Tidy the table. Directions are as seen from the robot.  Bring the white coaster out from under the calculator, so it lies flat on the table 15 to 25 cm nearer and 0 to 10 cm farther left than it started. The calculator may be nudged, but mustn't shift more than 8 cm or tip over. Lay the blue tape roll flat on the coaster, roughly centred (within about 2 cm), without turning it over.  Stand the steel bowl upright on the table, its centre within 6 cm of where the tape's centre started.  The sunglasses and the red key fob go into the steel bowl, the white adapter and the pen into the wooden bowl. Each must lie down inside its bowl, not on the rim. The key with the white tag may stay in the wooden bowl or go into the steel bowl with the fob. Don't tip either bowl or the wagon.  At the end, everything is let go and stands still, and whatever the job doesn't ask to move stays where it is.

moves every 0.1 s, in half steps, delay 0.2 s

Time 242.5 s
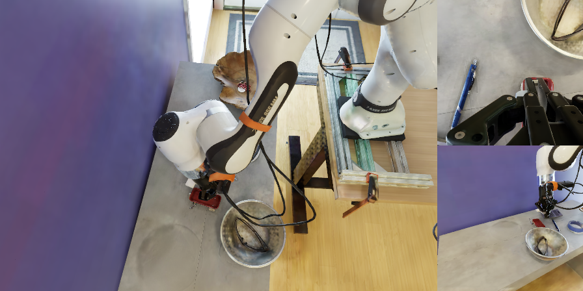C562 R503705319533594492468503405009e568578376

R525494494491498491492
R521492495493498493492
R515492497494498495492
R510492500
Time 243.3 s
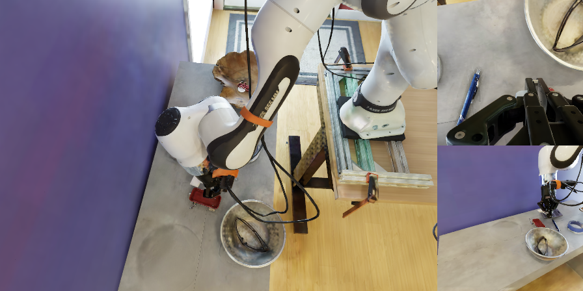C562 R507705319536592489469501405008e569577377

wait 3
R490502527
R480504555503502500492
R470506607504506499492
R460508648509508499492
R461508677509508499492
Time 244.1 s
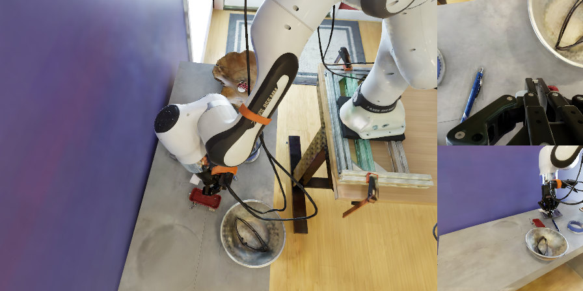C562 R505705324537592488468501405008e569576379

R466508688512508499492
R479508689512508499492
R490508688514508500492
R506508686514506500492
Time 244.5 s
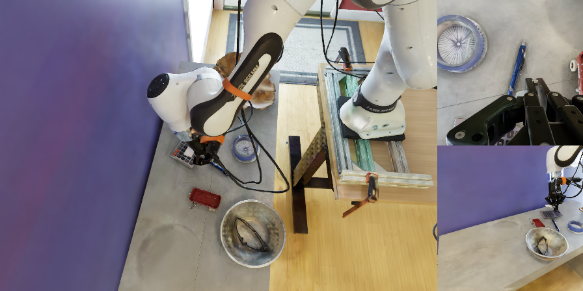C562 R499706351538592488462504408008e569575387

R516508687516506498492
R533508685516506498492
R544508684516506498492
R560506678516506498492
